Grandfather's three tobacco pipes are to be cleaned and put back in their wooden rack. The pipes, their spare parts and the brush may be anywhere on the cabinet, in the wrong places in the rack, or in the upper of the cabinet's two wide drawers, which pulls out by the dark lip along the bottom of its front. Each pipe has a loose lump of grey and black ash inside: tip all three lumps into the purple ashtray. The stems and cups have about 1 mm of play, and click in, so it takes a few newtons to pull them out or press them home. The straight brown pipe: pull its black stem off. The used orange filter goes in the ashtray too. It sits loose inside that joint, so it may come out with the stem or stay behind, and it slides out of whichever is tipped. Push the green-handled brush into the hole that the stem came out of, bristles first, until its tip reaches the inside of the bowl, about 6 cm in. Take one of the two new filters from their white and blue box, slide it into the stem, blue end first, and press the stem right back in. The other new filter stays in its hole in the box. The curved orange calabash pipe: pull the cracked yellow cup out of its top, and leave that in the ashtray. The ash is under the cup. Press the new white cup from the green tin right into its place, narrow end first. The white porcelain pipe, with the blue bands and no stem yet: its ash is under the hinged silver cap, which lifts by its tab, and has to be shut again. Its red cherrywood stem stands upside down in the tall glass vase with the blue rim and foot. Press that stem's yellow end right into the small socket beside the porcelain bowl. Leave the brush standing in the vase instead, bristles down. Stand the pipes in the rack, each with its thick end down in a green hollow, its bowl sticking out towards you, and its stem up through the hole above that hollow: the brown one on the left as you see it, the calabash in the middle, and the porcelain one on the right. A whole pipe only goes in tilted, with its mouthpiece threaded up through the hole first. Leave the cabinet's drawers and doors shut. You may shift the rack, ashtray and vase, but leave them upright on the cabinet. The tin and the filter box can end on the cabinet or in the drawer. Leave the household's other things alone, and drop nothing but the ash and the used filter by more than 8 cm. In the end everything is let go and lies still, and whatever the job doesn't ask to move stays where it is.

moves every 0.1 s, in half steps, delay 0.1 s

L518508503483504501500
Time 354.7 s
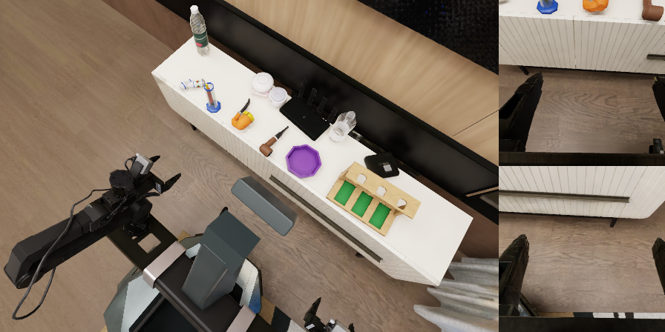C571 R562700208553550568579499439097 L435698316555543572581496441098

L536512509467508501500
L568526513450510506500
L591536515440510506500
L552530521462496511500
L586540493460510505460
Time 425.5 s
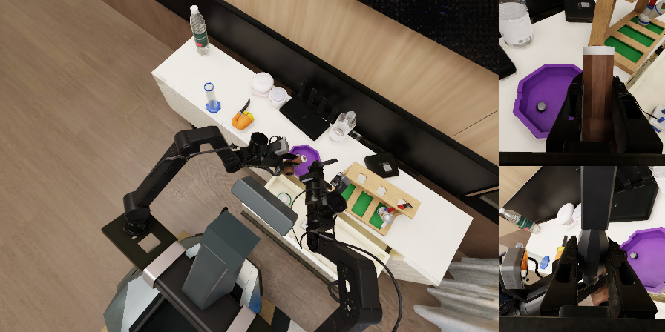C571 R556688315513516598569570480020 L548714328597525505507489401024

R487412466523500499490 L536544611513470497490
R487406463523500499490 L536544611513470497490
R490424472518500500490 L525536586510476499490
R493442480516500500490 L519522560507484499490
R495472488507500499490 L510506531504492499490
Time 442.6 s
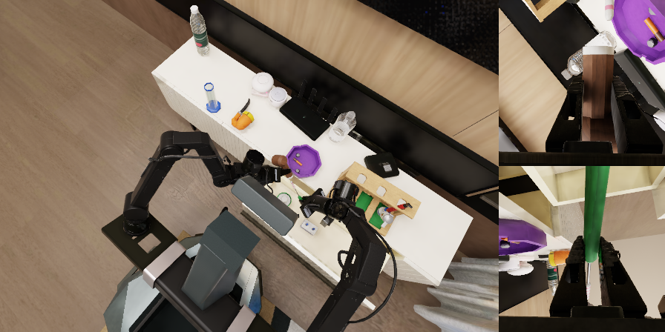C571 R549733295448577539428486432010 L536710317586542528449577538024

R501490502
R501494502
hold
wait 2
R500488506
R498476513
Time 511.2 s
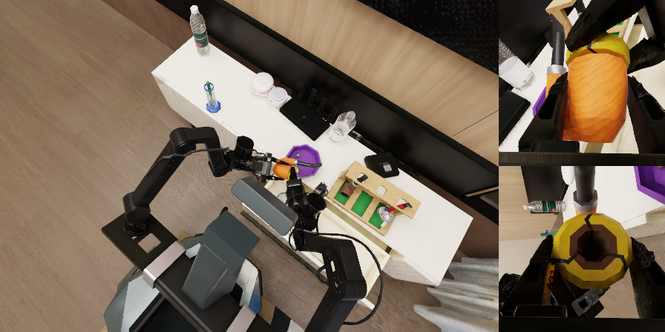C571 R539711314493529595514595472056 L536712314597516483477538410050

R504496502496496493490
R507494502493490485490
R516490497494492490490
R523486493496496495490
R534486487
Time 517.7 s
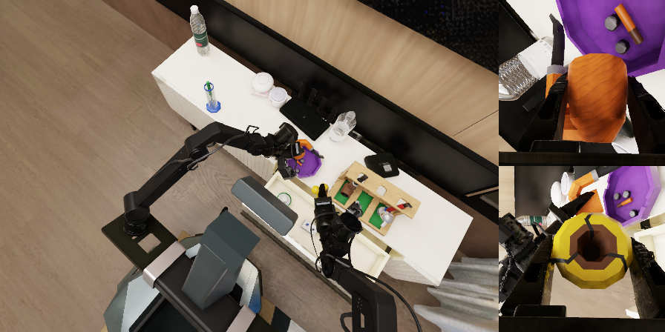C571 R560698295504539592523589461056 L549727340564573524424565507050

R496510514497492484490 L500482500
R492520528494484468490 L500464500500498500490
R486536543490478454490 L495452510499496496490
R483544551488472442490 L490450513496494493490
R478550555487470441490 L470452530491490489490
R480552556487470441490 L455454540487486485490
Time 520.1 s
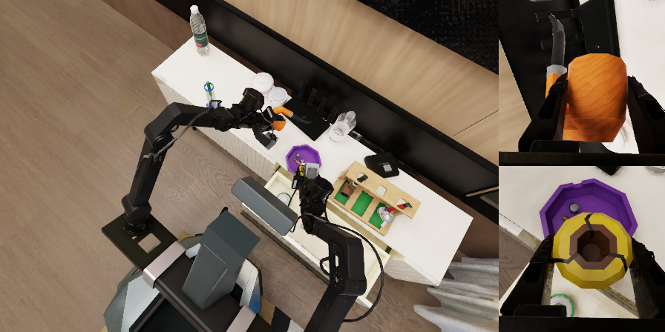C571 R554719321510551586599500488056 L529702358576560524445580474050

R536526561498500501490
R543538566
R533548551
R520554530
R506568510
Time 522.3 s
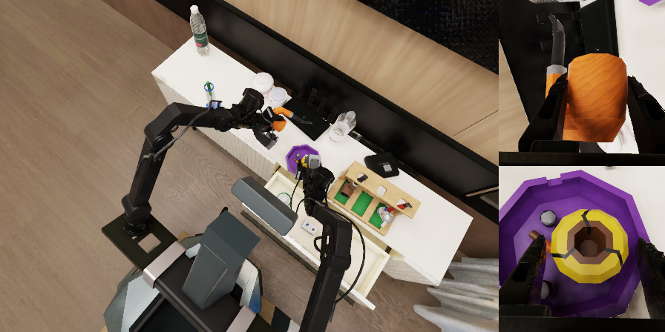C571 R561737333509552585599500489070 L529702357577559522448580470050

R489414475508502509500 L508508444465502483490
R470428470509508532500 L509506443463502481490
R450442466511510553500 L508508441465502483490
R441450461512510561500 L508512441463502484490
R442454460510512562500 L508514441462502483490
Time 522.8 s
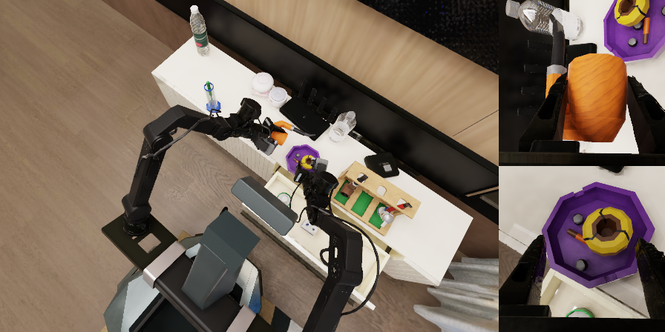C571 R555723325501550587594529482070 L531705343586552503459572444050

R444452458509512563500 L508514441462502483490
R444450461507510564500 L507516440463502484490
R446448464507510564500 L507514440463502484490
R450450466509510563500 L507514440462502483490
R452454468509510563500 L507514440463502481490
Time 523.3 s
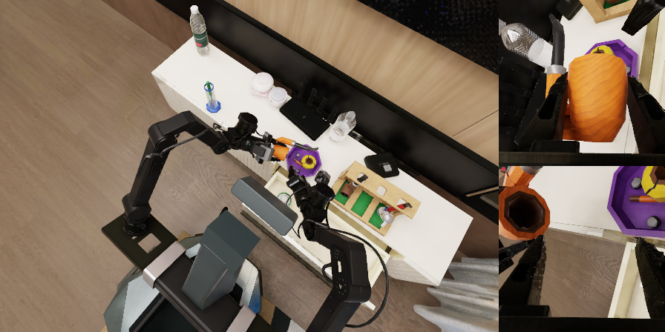C571 R542714316486541590558577474070 L533707329593536487469553421050

R454458471507508564500 L507514440465504483490
R464468478506504547500 L504512452473504486490
R477478485505504530500 L503510466482502491490
R485488492503502516500 L503504482492500496490
R490494495 L504496492
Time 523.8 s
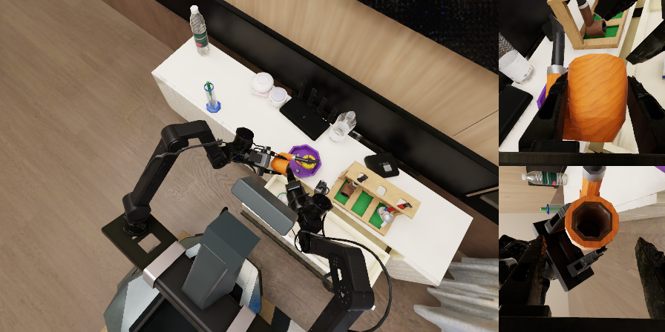C571 R535707311478529593519595475070 L534711318595522479472535410050

R494496500 L502494499
R494496500 L502494499
R494496500 L503494500
R496496501 L503494500
R497496500 L500494500
L500496500
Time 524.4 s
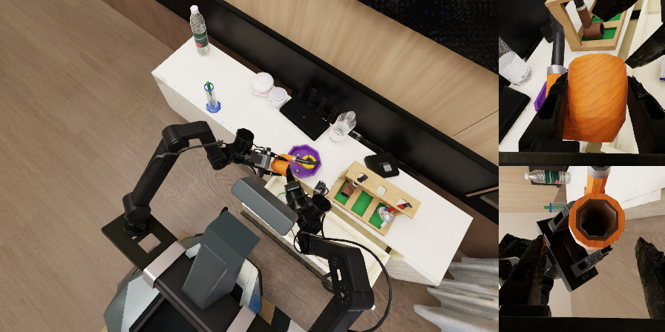C571 R534707311477528593518595476070 L534710317595521479472534410050

hold
hold
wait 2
R496508511
R492514522497500500500
R487522537
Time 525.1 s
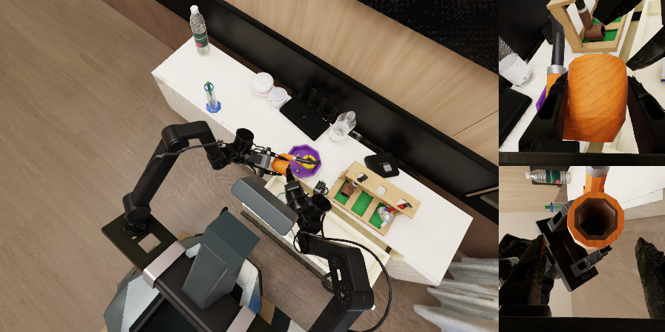C571 R534707312477528593518595476070 L534710318596520479473535410050

R482526547494498500500
R484526540
R489522527
R493516514497500500460
R497510505497500500460
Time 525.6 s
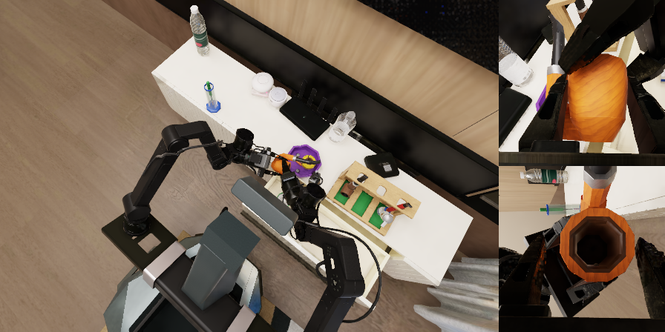C571 R531710319476530592518595474063 L534710318596521479473535410050

R500506503499500498460
R500504503500500500460
R500504503500500500460
R500504503500500500460
R500504503
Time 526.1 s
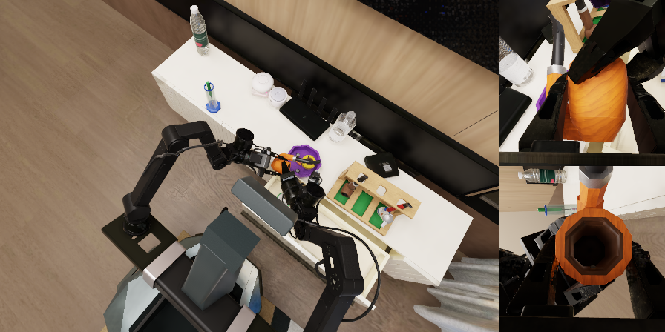C571 R531710320476530592518595474050 L534710318596521479473535410050

hold
hold
hold
hold
L502498499500500500520
L500498500500500500520
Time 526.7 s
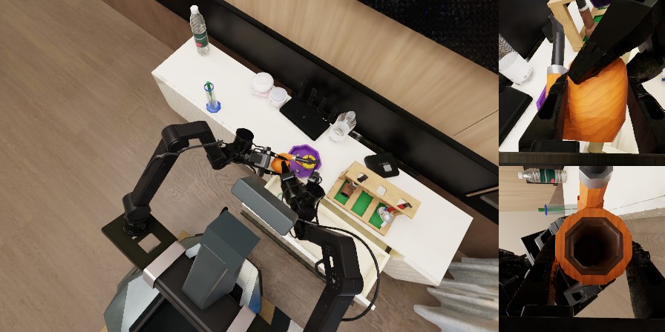C571 R531711320475530592518595474050 L534710318596521479473535410051

L498498501500500500516
R503494500 L493500511
R531500481490500488490 L468494514
R560510463477500475490 L443490519
R589518435466500466490 L424486525
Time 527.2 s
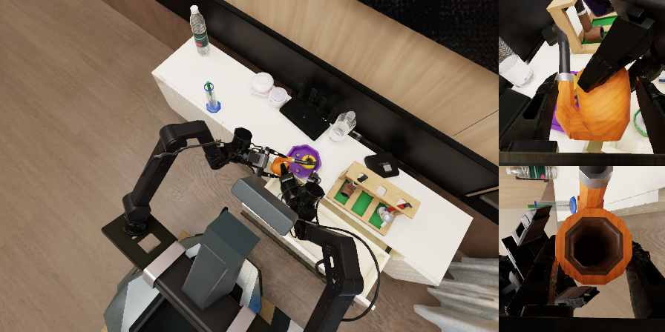C571 R532714318476538589524592468050 L531708318596520478472535411068

R603518418462496458490 L416486524
R606520405460494458490 L445494518
R604520400461492460490 L478502511
R601520399461490463490 L495506504
R602522401461490463490 L498504504
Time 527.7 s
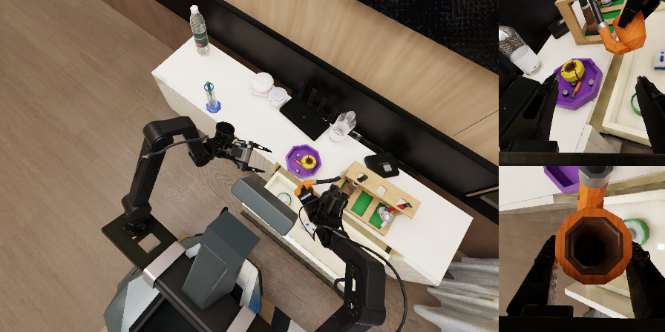C571 R554723297489572569556562444050 L519705321596520479473536411068

R605524404459490464490 L498504504
R607522407459490464490 L498504504
R614522412456492464490 L498504501
R615524413453492466490
R592518438464496476490
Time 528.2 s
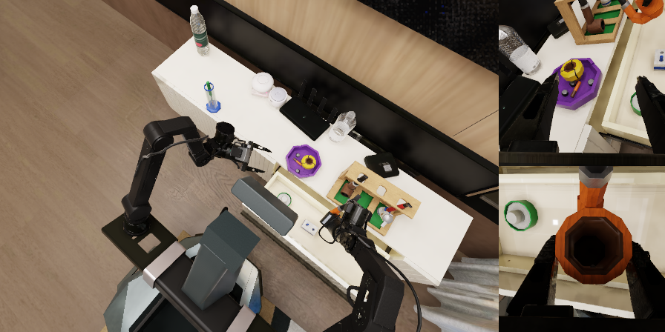C571 R579730273510593537577516438050 L519705321596520479473536411068

R565516459476500484490
R532510479488500492490
R509506489
R502502496
hold
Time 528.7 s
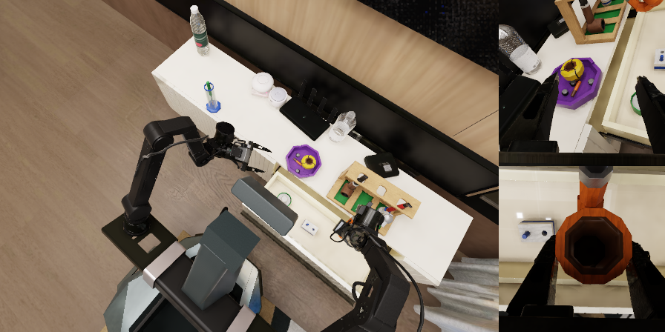C571 R590732266519595524578500438050 L519706321596520479473536410068

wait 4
R517494511498498501490
R532490525497494503490
R542488540
R539494546
R531498540507502496490
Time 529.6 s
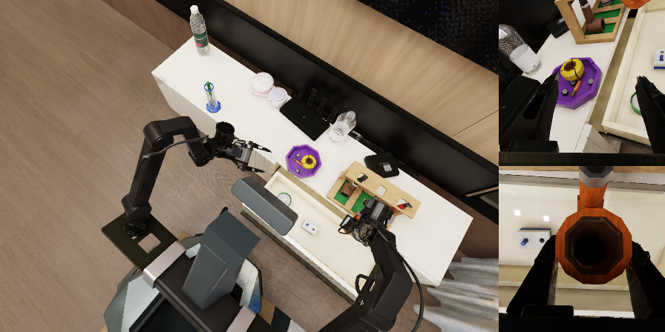C571 R596729271518596523580499440050 L519706321596520479473536410068

R527500535515502490490
R523498530520500486490
R520496527520500486490
R519496526521500482490
R523498528524500479490
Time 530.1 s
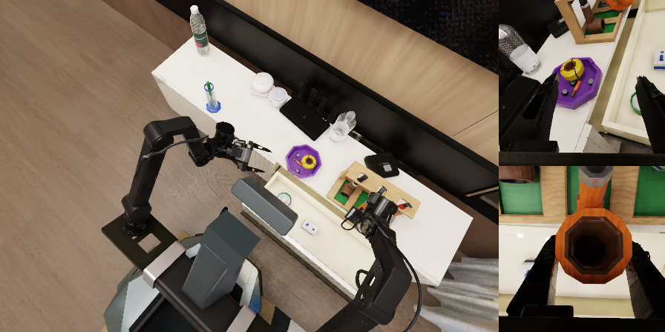C571 R602729280528589535580499440050 L519706321596520479473536410068

R517506523527500480490
R513512518526500481490
R505512506515500490490
R505512506515500490490
R508510509518500487490
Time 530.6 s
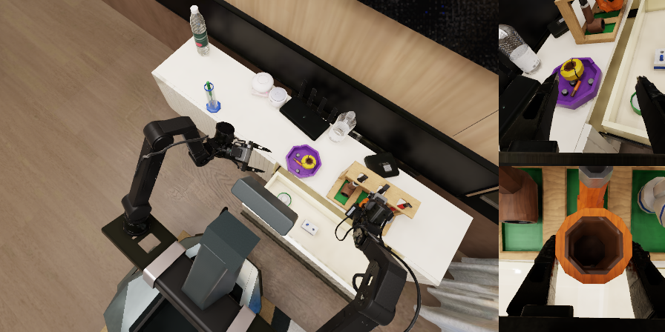C571 R606730285540576552580499439050 L519706321596520479473536410068

R506512510517500489490
R500514503508500494490
R500516500505500496490
R500516503506500495490
R501516504509500495490
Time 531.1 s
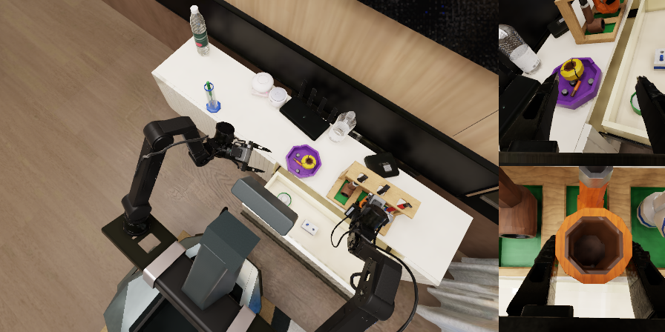C571 R608731287546566559579499439050 L519706321596520479473536410068

R498516501506500498490
R497514497
R499506498
R498500501502500499515
R498498501502498499515
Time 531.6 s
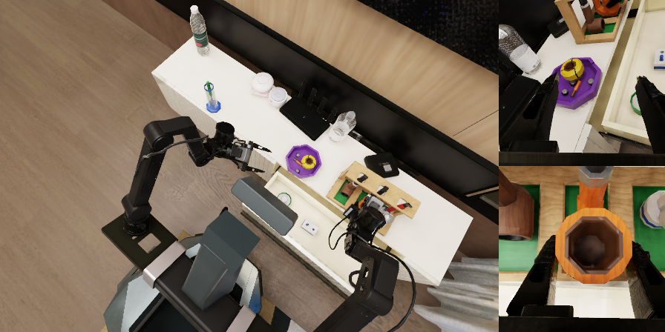C571 R608734287547564560579499439050 L519706321596520479473536410068

R498500501500498500513
R496504498
R499502498
hold
hold
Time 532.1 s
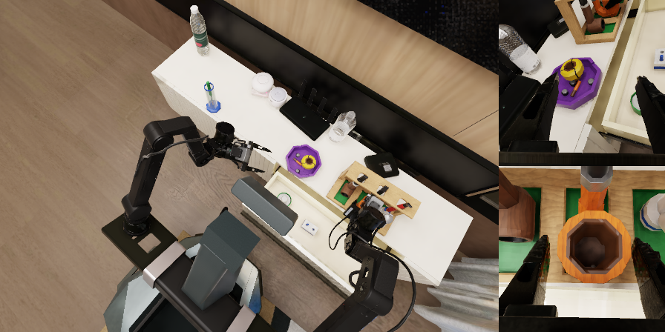C571 R608734288547563561579499439064 L519706321596520479473536410068

R483480483 L511532488502504514500
R468458465503500500500 L522564479503506529500
R470450465 L536598465503510547492
R477450475 L542616457504514557492
R490468488 L545620451502516561490
R495484497 L547620453502516561494
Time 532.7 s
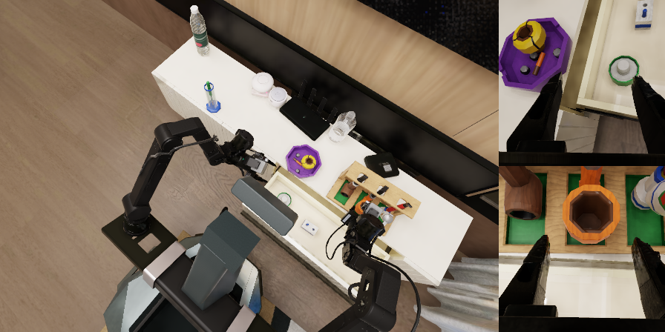C571 R603727281547564561580499439064 L524728315580554475456525414060

R498494501 L549618453502516558492
L548620454503514560494
L540592464503510544494
L532560473502508527500
L521522490500504513500
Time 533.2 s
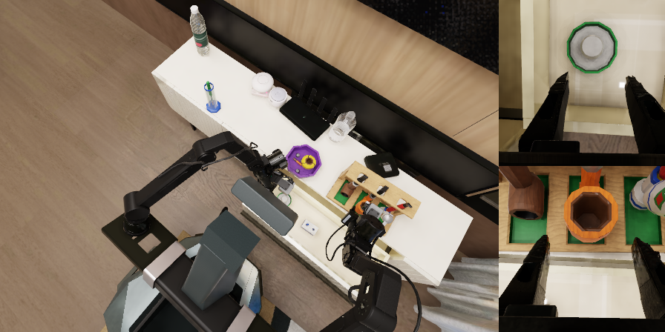C571 R603726281547563561580500439064 L532756304542585469440501420049

L516500500
L508492504
L504494502
L501496502
L503496500
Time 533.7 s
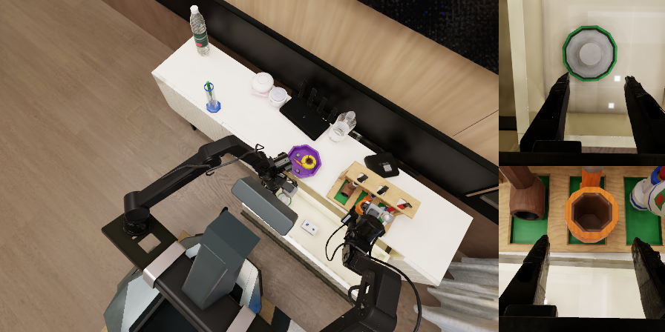C571 R603726281547563562579500439064 L534758304539587469439499421049

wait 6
L515518493502498499500
L531536487502494499500
L532550479
L523556475
L515534487
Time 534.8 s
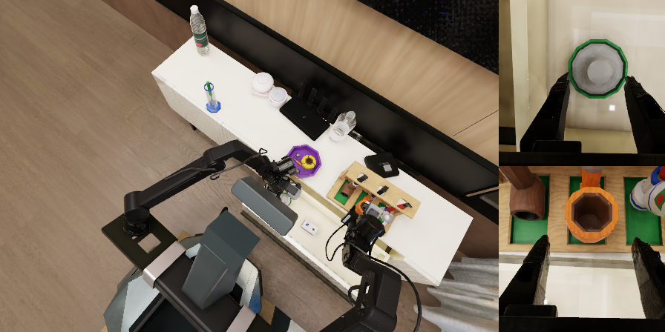C571 R603726281547563562579500439064 L539764302540587471441500419049

L509512495
L504500499
L502500499499500498460
L502500499499500498460
L502500499502500499466
